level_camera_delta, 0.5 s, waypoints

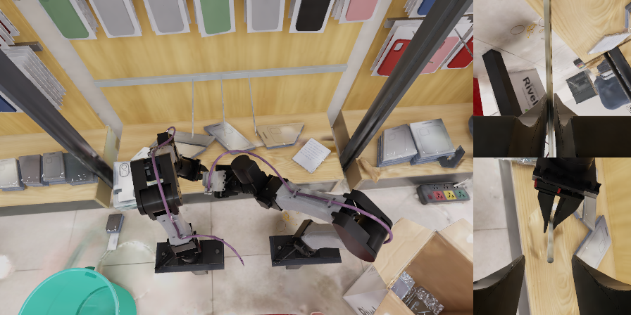R -73 877 397, -77 53 36, 7 -50 87, 50. L -125 957 447, 52 83 19, 31 -39 87, 6. Camera 1282, -2 88 48, 100 2 0

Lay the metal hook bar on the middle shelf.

R485488496501498502501 L500501500500500500494
